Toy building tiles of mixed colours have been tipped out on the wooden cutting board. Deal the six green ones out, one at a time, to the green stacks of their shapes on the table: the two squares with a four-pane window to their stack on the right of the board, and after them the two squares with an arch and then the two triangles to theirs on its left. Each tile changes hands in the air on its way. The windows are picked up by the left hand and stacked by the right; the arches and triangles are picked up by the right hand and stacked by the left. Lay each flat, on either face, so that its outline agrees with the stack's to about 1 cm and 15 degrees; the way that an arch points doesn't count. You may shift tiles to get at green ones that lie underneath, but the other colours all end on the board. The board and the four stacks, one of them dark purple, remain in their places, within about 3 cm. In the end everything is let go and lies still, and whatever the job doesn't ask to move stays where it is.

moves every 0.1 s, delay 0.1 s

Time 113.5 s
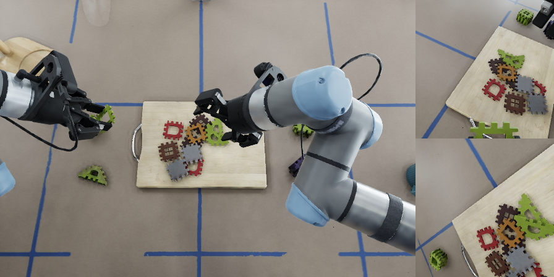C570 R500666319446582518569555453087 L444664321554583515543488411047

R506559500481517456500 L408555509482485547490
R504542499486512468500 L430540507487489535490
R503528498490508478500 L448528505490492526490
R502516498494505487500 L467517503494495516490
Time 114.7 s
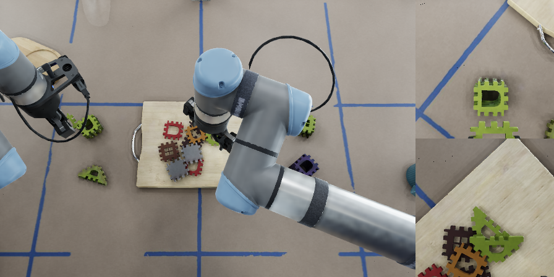C570 R502686319497600503574505432087 L413683325499600499562500421047

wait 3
R502503502 L503503501
R504506504 L506506503
R510517512501500502500 L514516510
R517527519502500503500 L522526516
R520532521502500503500 L525531517
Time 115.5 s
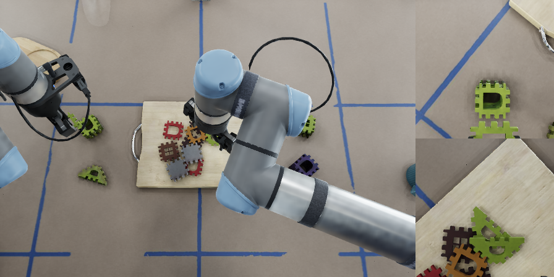C570 R502688320496600504574505433087 L414684326500600500562500421047

R519534521502500503500 L525533517500501500490
R515529515 L519529512
R510525511 L513525508
R506518507 L508518504
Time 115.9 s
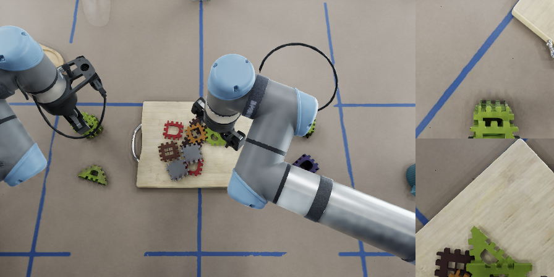C570 R506695324494600505574508433087 L419692330500600500562500421047

R504512504 L504513502
R503507503 L503508500
R502504502 L502505500
R502502501500501500473 L502503499500500500515
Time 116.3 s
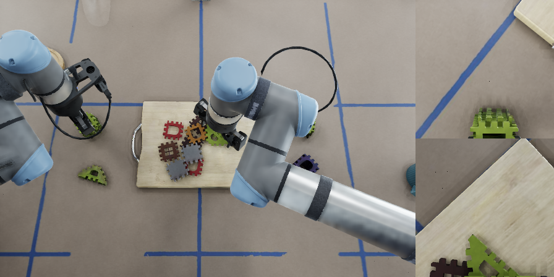C570 R507698326493600505574509433087 L420695331500600500561500421047

R502502501500501500473 L502502499500500500515
R501501501500501500473 L502502499500500500515
L501501499500500500515
R501500500500500499483 L501500500500500500506
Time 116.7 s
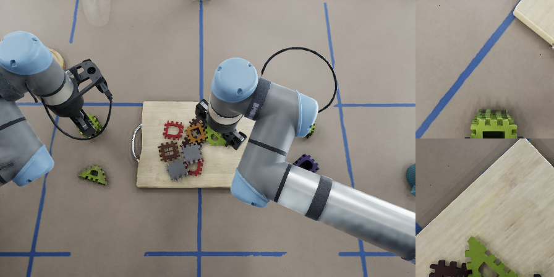C570 R507699326493600505573509433074 L420695331500600500561500421058

R501500500500500499486 L500500500
R501500500500500499486
R501500500500500499486
hold
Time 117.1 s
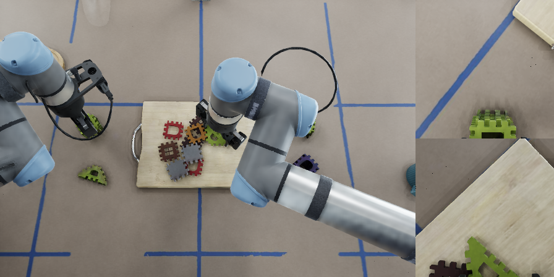C570 R507699326494600505573508432073 L421696331500600500561500421061

hold
R500489499500499502490 L502489499500500498500
R500478498501499503490 L504478499501501496500
R497462496503496512490 L517464495502503487500
R494450494504493521490 L528454492503505479500
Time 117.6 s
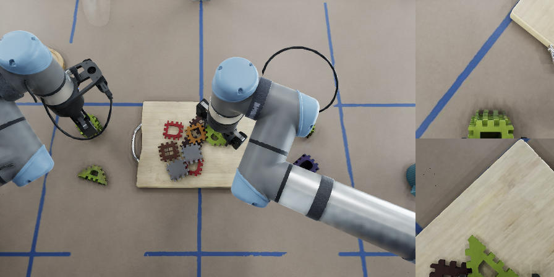C570 R507697326493600506573509433073 L421694331501600500561499421061

R489436492506489533490 L546444486505508466500
R486426489508486543490 L560436481507510456500
R484418487510484550490 L570429478508512449488
R483412485510483554490 L575424474509514445488
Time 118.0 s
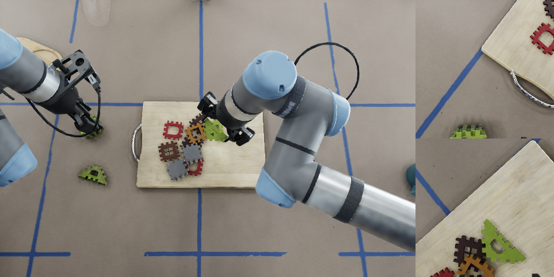C570 R505684324469595509573530439073 L432682328526597503555488417061

R483408484511482557490 L577421472509514443488
R484406482511481558490 L576420471509515441490
R486407482511481558490 L577419470509515440500
R487407481512481559490 L580417469510516438500
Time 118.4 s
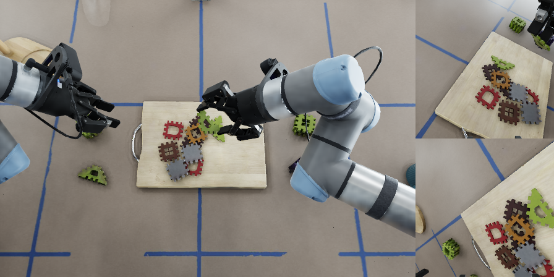C570 R499663321429570509558566453073 L450664323566575506537474411049

R488408481512481558490 L581416467510516437500
R488407481512481558490 L582414467510516436500
R490418483510483551490 L573421469509515442500
R493429486509485544490 L564429472507514448500
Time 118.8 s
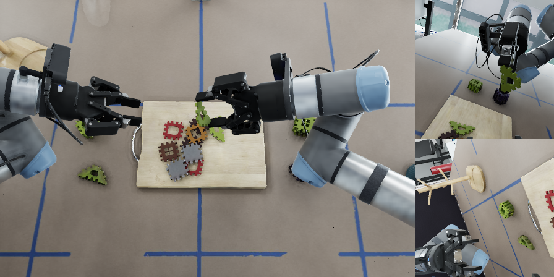C570 R496646318407536503533588465073 L466649318590543502517470406049

R496449489506489532490 L545447478505510461500
R498467493504493520490 L529464485503507474500
R499481496502496511490 L516479491501504485500
R499489498501498506490 L509489495501502492500
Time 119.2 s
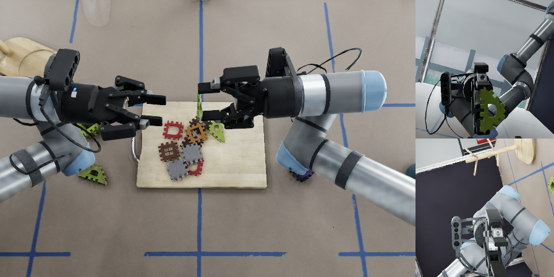C570 R495630315400502493504596473073 L481633312600503493494474404049

R499494500501499503490 L504495497500501496500
R499496500 L502498499
R499497500
hold
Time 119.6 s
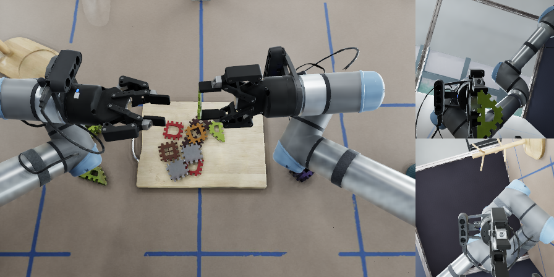C570 R495628314400498492500597474073 L483631311600498492492474404049

hold
hold
hold
hold
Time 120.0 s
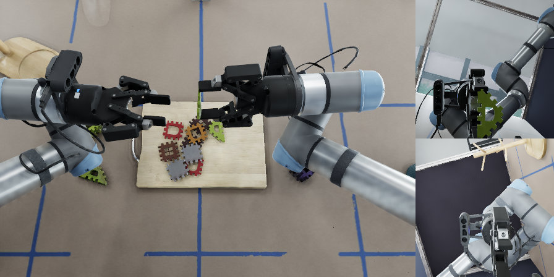C570 R494627315400498492500597474073 L483631311600498492491474404049

hold
hold
R501502500
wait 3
L504498500
L508497499
L522492499501500501500
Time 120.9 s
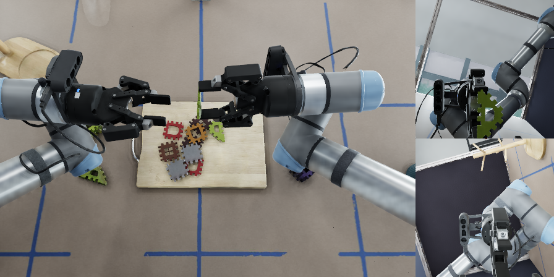C570 R494628315400498492500597474073 L483631311600498492491474404049

L535488499
L540487499502499501500
L541488499
L534491499
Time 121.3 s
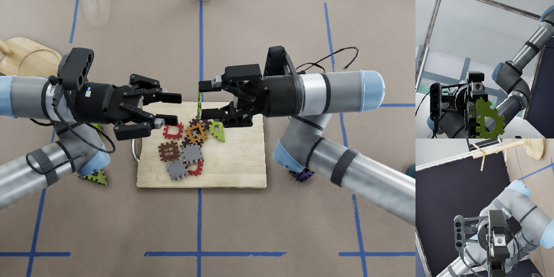C570 R495628315400498492500597474073 L489629311600499492492475404049

L526494499
L517497499
L510498499
L506499500500500500472
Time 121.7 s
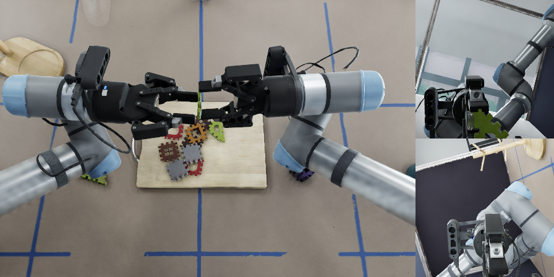C570 R495628315400498492500597474073 L496627311600499492492475403049

L503499500500500500472
L502500500500500500472
hold
L501500500500500500482
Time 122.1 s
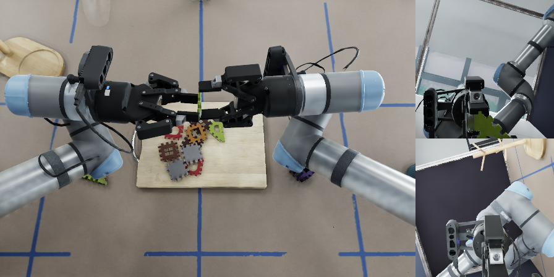C570 R494628315400498492500597474073 L497627311600499493493475403040

L501500500500500500482
L501500500500500500482
hold
R500500500500500500514
R500500500500500500514
R509501502499501499514 L491501500
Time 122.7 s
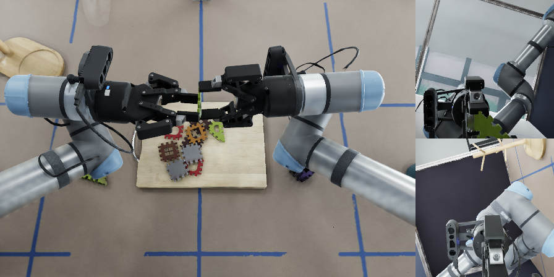C570 R494628315400498492500597474073 L497627311600499493493475403040

R518503503498501498514 L481502501498499501490
R521512505495506492512 L473508500492493503490
R522522509491510485500 L466514499487487504490
R516536511485517476500 L463524498478477507490
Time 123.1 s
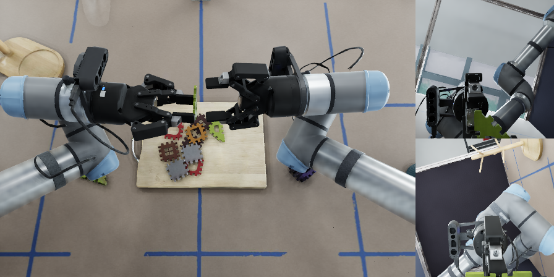C570 R497629315400500493502596473086 L494628310600500494494473404040

R511547514480522468500 L463532495470469509490
R507557515476527462500 L462539493464464511490
R505563515474529458500 L460543492461460513490
R505567515473530456500 L459545491459458514490
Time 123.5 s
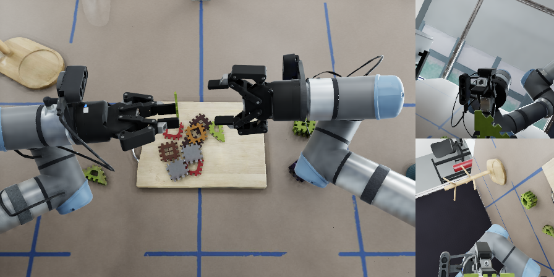C570 R499638318403524508518588457087 L486634310598508516518453414040

R506568514472531455500 L458546491459457514490
R506569514472531454500 L457546490458457514490
R507568513472532454500 L457546489458457514490
R507568512472532454500 L457546489458457514490
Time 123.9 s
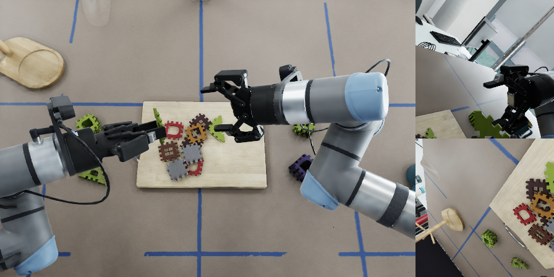C570 R499654323423560520533565432087 L477646308586530542550432447040

R506565512472532454500 L457546488458456514490
R506564511472531454500 L456546488458456514490
R506563511472531454500 L456546487459456514490
R506558510474529458500 L456546487459456514490
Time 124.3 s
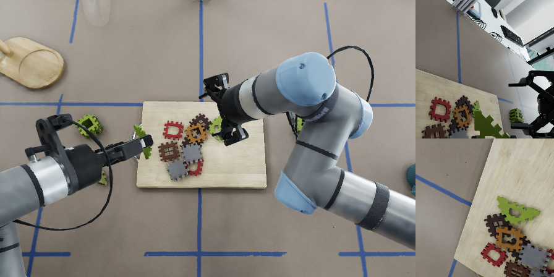C570 R500671326457588518531534411087 L467657305563557554569428494040

R505552508476527461500 L456546486459456514490
R504539505482520470500 L456545486458456514490
R503528503487515478500 L457544486458456514490
R502517501492509487500 L457543486458456514490
